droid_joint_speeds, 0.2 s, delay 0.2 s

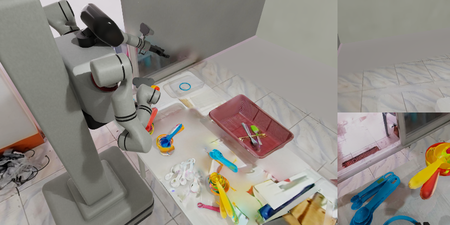R joints -6 112 -127 -118 -142 -69 157, 185 -10 67, 16 60 -79, 88 -45 -17, 4. L joints -14 -121 84 88 161 45 -173, 521 240 129, 80 -11 -59, -14 -99 -1, 63. Camera -220 -798 966, 41 55 -73, 80 -60 0

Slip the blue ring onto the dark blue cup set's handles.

[0.88, 0.04, 0.54, 0.12, 0.19, -0.91, 0.97, 1.00, 0.00, 0.00, 0.00, 0.00, 0.00, 0.00, 0.00, 0.00]
